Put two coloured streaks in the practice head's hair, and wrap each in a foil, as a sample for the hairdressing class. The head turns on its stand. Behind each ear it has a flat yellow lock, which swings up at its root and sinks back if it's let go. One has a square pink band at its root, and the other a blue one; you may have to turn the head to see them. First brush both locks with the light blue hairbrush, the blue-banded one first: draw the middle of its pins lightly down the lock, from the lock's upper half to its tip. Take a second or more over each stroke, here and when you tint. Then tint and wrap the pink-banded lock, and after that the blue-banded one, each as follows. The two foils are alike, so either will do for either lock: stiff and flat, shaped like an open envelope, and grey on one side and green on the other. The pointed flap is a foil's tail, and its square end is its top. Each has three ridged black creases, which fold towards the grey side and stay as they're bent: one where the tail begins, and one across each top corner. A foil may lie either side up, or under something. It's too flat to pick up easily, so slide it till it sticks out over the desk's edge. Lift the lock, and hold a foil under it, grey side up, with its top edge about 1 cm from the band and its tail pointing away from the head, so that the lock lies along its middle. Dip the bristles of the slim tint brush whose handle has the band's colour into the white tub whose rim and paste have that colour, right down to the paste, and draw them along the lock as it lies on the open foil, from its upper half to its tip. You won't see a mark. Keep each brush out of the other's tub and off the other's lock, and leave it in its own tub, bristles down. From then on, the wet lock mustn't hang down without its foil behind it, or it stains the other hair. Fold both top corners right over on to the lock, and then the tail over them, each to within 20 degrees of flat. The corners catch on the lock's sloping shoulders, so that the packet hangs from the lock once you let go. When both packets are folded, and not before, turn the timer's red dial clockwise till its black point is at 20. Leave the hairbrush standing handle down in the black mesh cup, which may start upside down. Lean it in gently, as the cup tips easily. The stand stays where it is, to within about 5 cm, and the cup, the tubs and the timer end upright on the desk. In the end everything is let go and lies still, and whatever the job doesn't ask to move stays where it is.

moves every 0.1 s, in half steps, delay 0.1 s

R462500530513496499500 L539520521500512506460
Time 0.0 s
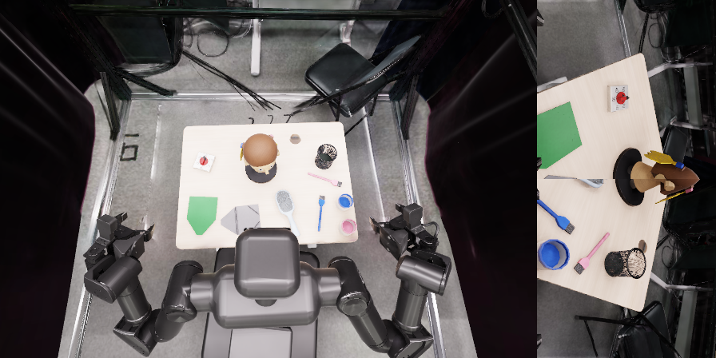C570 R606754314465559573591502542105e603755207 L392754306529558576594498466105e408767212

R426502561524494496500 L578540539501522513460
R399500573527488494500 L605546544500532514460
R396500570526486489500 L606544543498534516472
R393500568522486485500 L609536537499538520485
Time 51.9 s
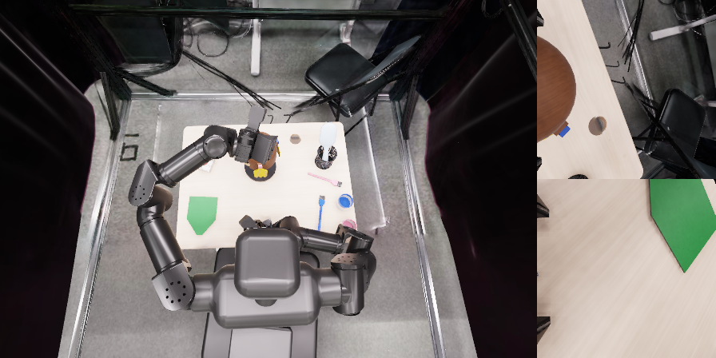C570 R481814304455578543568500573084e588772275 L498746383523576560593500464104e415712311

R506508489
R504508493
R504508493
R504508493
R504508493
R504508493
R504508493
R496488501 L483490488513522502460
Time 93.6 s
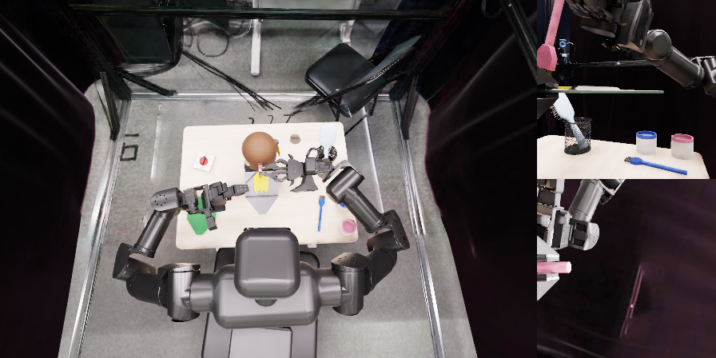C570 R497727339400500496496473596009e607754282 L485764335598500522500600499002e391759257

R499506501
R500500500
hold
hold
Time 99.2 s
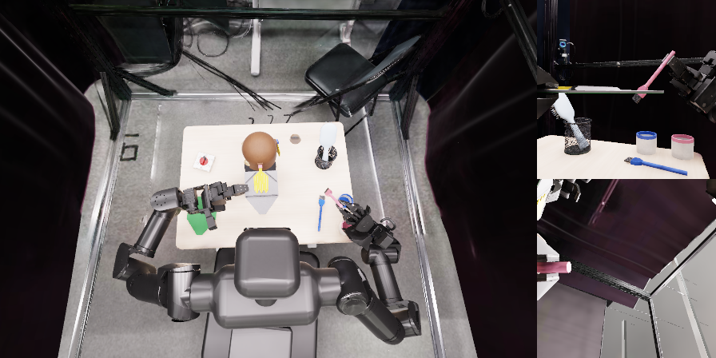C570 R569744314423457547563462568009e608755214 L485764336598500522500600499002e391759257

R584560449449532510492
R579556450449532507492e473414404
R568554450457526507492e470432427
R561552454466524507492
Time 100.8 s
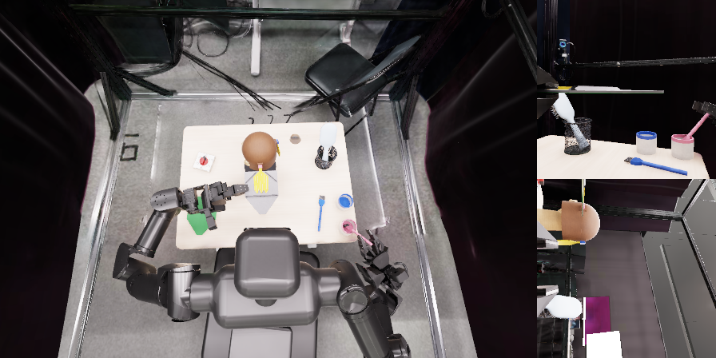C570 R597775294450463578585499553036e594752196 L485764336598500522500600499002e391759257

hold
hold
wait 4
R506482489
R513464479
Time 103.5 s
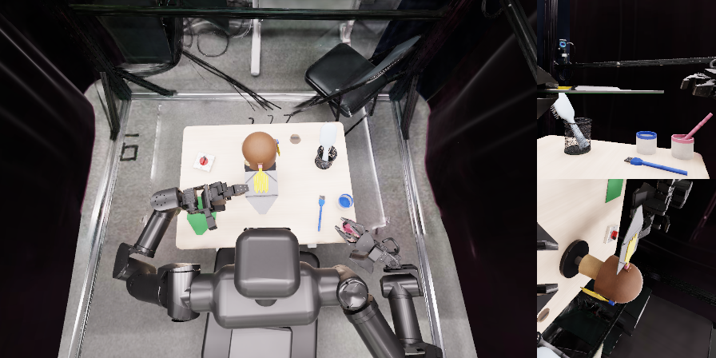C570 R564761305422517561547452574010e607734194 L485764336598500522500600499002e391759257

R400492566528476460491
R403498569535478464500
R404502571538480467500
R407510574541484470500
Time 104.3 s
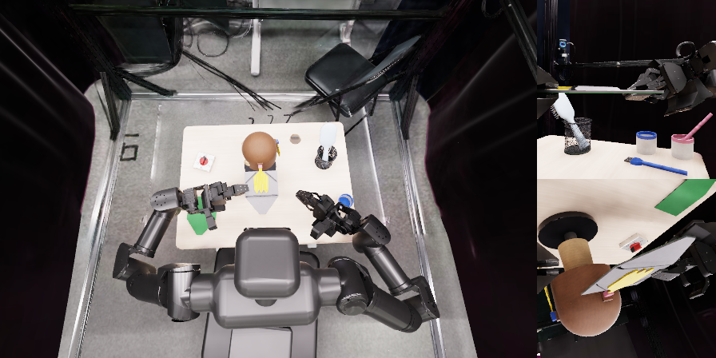C570 R531766333423525558501409541000e619750229 L485764336598500522500600499002e391759257

R443516551533500485500
R449516548532500487500
R452518548530502488500
R469510529517502495500
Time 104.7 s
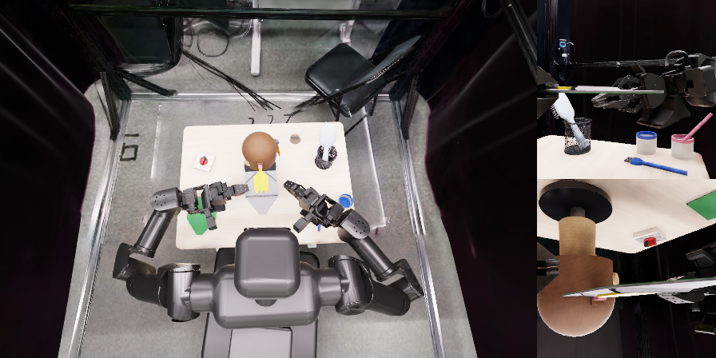C570 R520770344426519565488402516000e615759240 L485764336598500522500600499002e391759257

R488504508
hold
hold
hold
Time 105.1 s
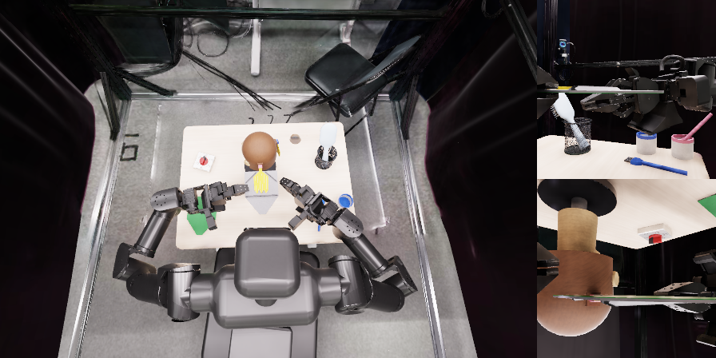C570 R518770346427517566488401511000e611762244 L485764336598500522500600499002e391759257

hold
R483494514
R465486527499500499500
R462474527497500497500
R470468523496500496500
R480460514495498494500
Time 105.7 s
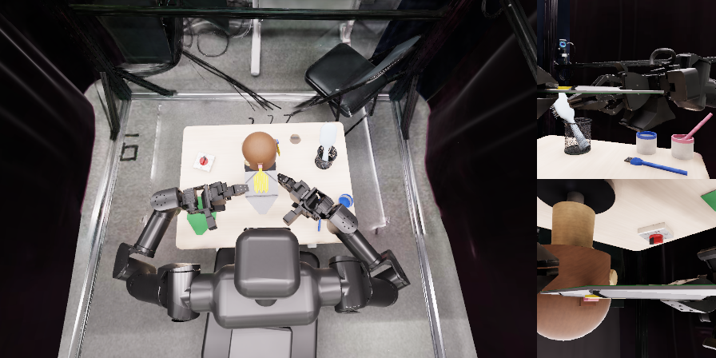C570 R513769351428521566485402515000e608766249 L485764336597500522500600500002e391759257

R483448505495498494500
R484442498495498491500 L502506496
R483440494493496490500 L502506496
R483450491492498488500 L501504499
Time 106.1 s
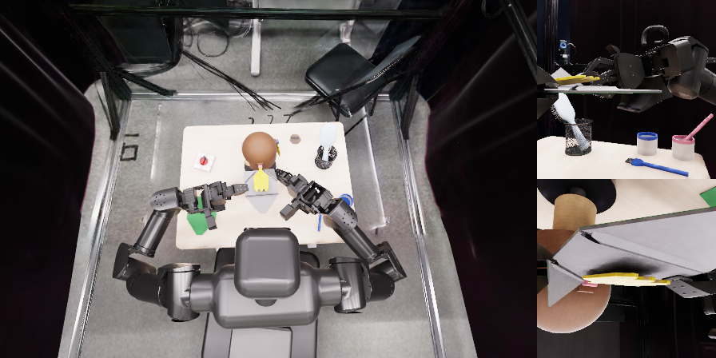C570 R511762352430532564477405522000e606767256 L485763336597500522500600500002e391759257

R482456490490498487500
R474472478489498488500
R470482474490498490500
R467500468490496490500
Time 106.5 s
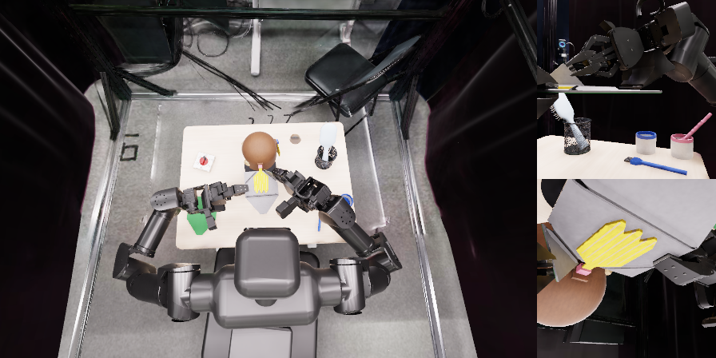C570 R508757350434545561468411531000e603767264 L485764335598500522500600500002e391759257

R470510471490496490500
R478516480492498491500
R485516487495498494500
R493510493
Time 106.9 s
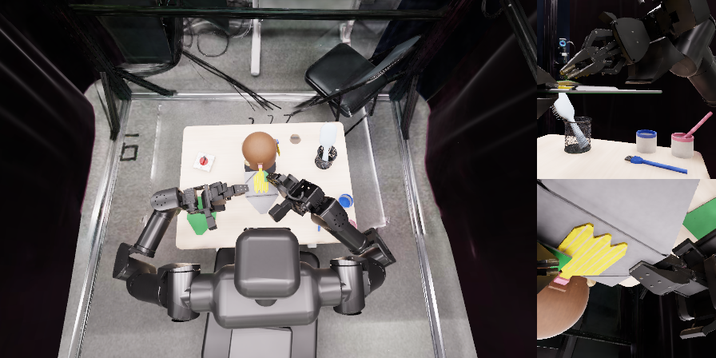C570 R504759346437553557461415536000e599768267 L485764336598500522500600499002e391759257

R497506497
R499498499
R499490499
R499490499
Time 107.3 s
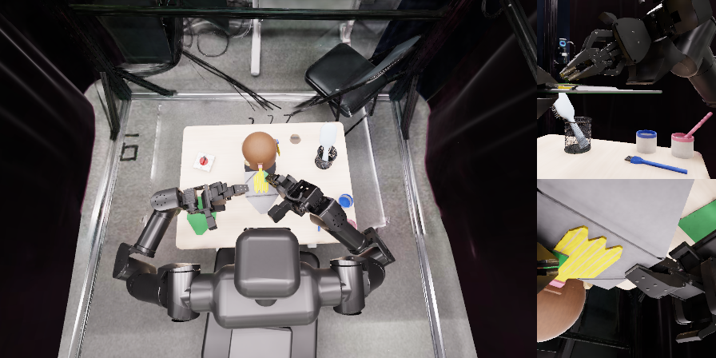C570 R504759345437554556460416536000e599769268 L485764336598500522500600499002e391759257

R499494499
hold
hold
R513484488503498503500
R526470475503496506500
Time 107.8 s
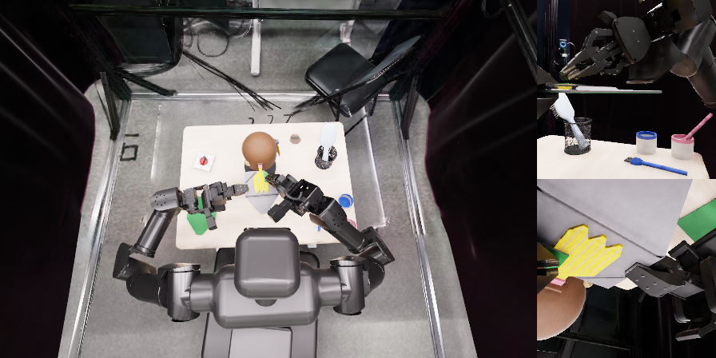C570 R504757344436553556461415536000e601767266 L485764336598500522500600499002e392759257

R536484474509486516500
R539502477518476527500
R553530483516472529524
R556538486515468533524
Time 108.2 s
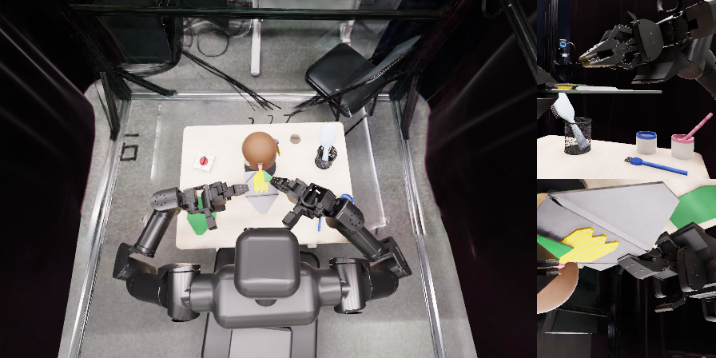C570 R508753339421535550471406521002e610762258 L485764336598500522500600499002e392759257

R558540489516468534519
R557540490516468534506
R533540500511474526500
R508538512508482517500
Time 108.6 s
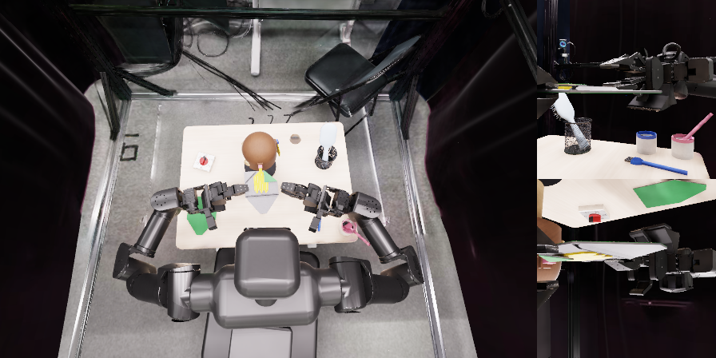C570 R518759335405507530494400503024e616757254 L485764336598500522500600499002e392759257

R480524514505490509500
R466516516
R461504512
R463502510
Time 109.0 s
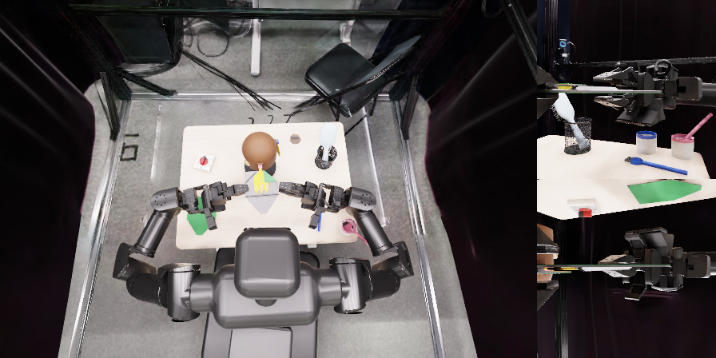C570 R513763338403501524499400500024e610762260 L485764336598500522500600499002e392759257

R479500506499500501476
R493500501499500501476
R499502501500500500487
hold
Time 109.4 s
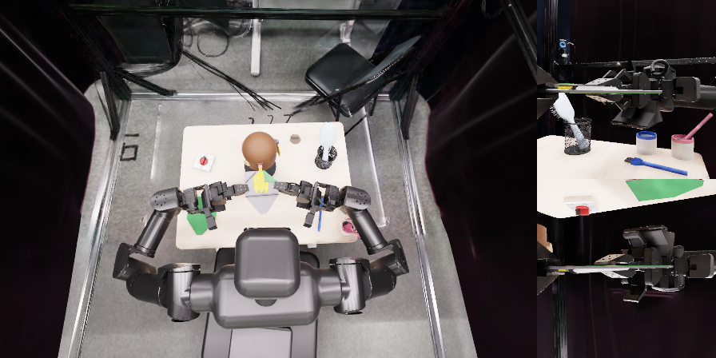C570 R510763338403500524500400501002e608763261 L485764336598500522500600499002e392759257

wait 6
L501500499500500500521
L501500499500500500521
L500500500500500500516
L500500500500500500505
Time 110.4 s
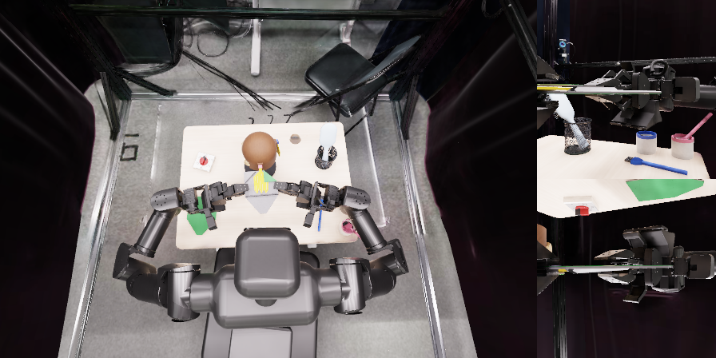C570 R510764338403500524500400500002e608764261 L486764336598500522500600500019e391759257

hold
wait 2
L473500495
L448500489
L449516496507486496478
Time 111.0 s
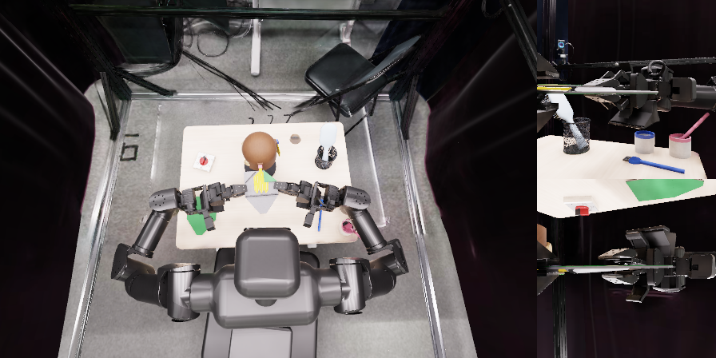C570 R510764338403500524500400500002e608764261 L482764334598500521500600500022e390759255

L465530500516474491478
L483536505509460495488
L491532520501448499500
L499516523490450507500
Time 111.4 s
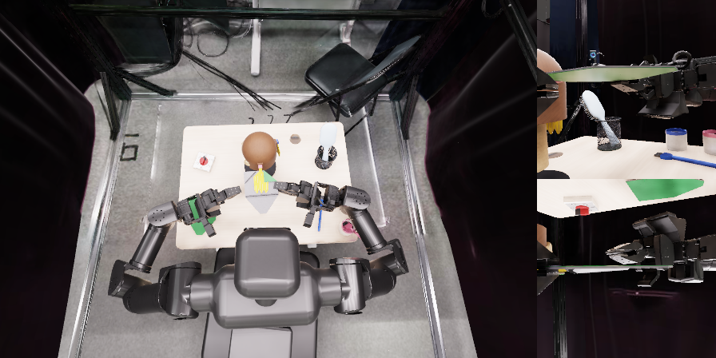C570 R510763338403500524500400500002e608764261 L476770337590495544502600507000e391761241

L501502527480452514500e543528423
L501484530478456515500e545530446
L503484527477460516500
L502484514488480508500
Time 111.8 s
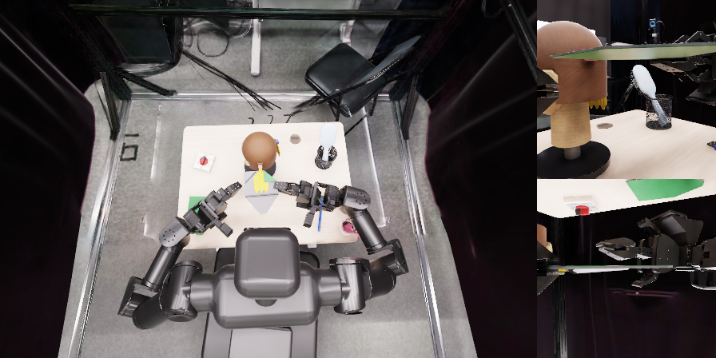C570 R510763338403500524500400500002e608764261 L475773343569514571489599490000e399766228

L507486499
hold
hold
L514490515
L529480531499498499500
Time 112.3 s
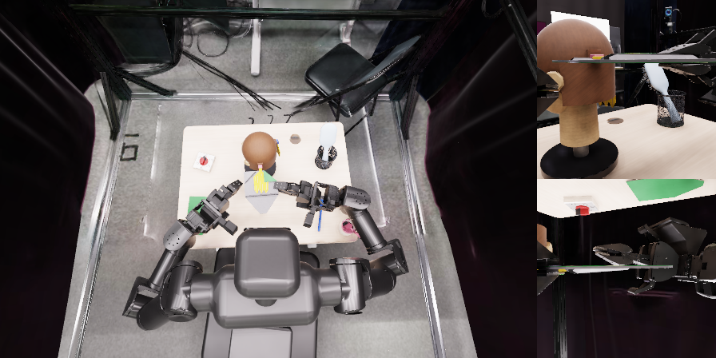C570 R510763338403500524500400500002e608764261 L476771345565518574488598487000e402769228

L530472532497498500500
L528470526497500503500
L519460515494500505500
R499502496 L518452505493502507500
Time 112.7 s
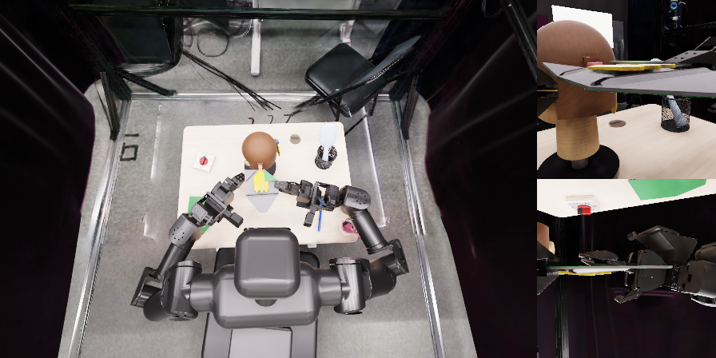C570 R510763339403500525500400500002e608764261 L481766351563524574485597481000e405772236

R499502496 L514450500493502507500
L510452499488502508500
L514456495487502510500
L517458492488502511500
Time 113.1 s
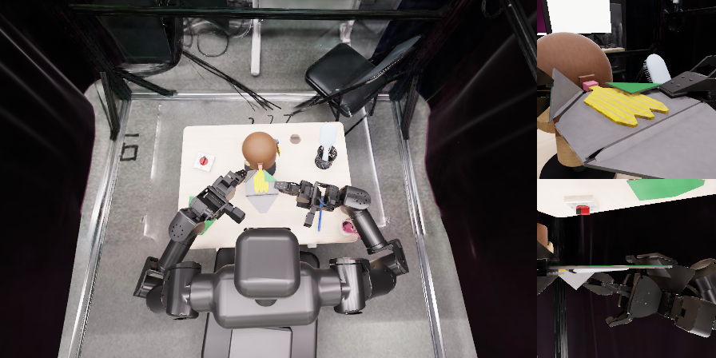C570 R510763338403500524500400500002e608764261 L482758351561535571478594473000e407773245

L527474482488502511500
L533484477488502511500
L533500474488502511500
L530508477490502510500
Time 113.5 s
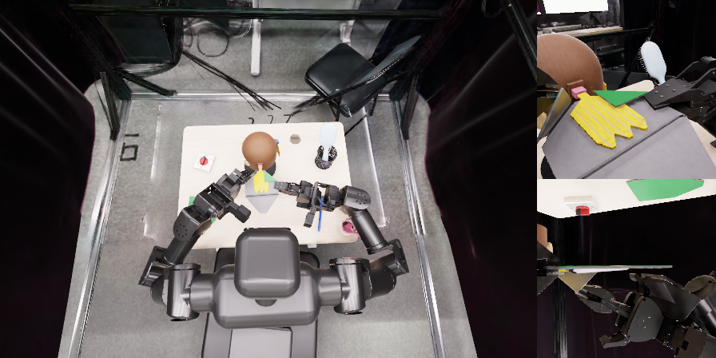C570 R510764338403500524500400500002e608763261 L487755347557547567469588464000e410775252

L522514485491502505500
L514512492
L506512495497500503500
L504516496494500503500
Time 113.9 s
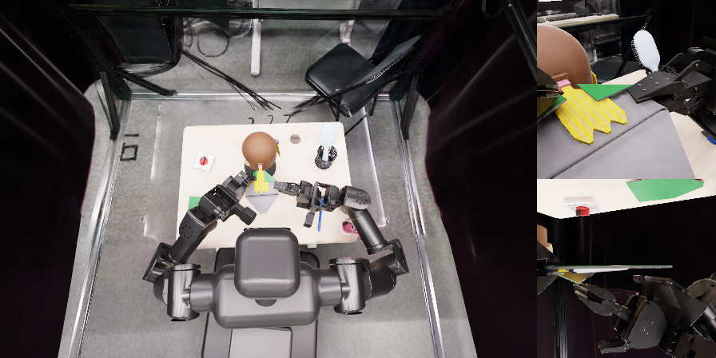C570 R510764338403500524500400501002e608763261 L490757345556551565467586461000e412775254

L503510497
L501506499
L501496499
L501490499
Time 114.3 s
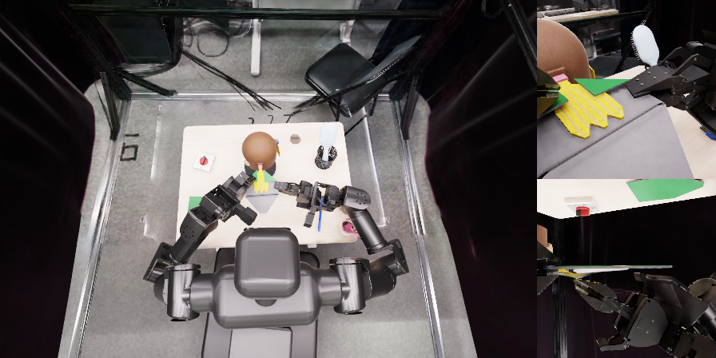C570 R510764338403500524500400501002e608763261 L490758345555553564466585459000e412775254

L503490500
L503496500
hold
hold
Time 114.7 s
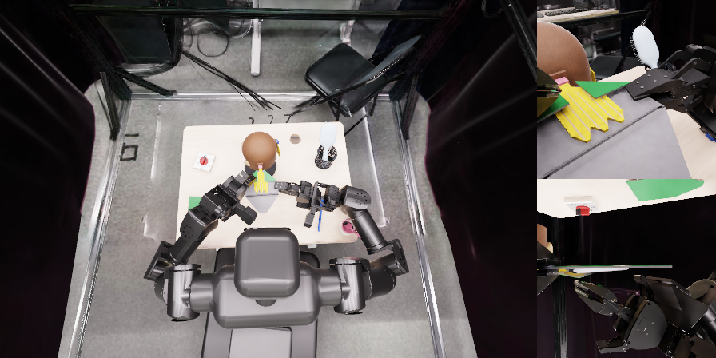C570 R510763338403500524500400501002e608763261 L490757345555553564466585459000e409773254

L494496479508524500500
L486494459517548501500
L464496459518550502500
L464498459516548502500
L462508459513542496500
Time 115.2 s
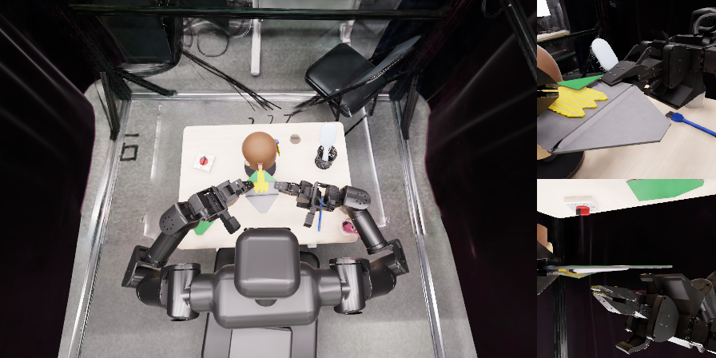C570 R510763338403500524500400501002e608763261 L488755334577546544456589486000e395764250

L460516455510538488500
L459530451501528480500
L459538451494520473500
L484544457494512476500
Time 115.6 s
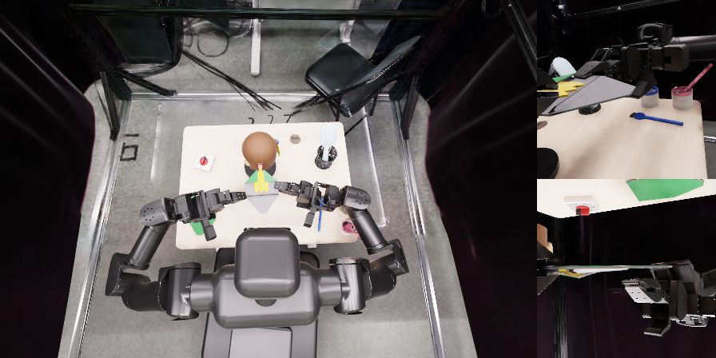C570 R510763338403500524500400501002e608763261 L482758324590533527466594499000e389759245

L508548465496504481500
L531544466499502482500
L541544470499498484500
L526526481497498491500
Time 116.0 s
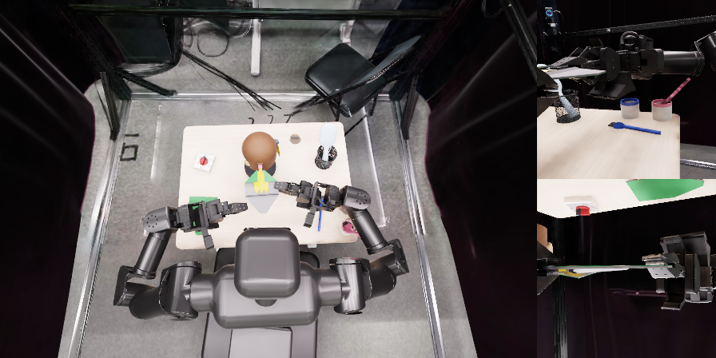C570 R510763338403500524500400501002e608763261 L485767317595520524480598499000e394764237

L510506490
L500498500
hold
hold
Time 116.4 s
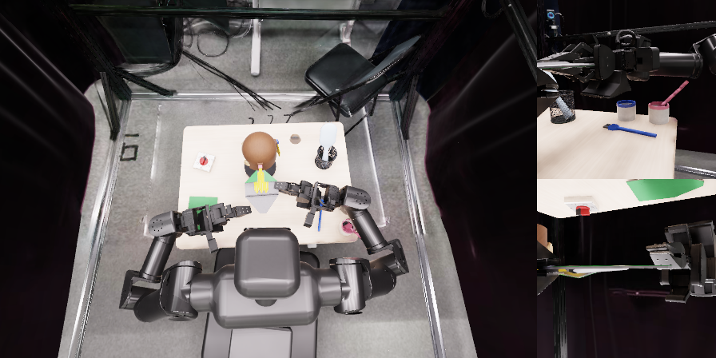C570 R510763338403500524500400501002e608763261 L487769315596518524482598498000e398767235

L525494504501500501500
L552488506501500504500
L557476502501502507500
L548470501500502508500
L531458504501502510500
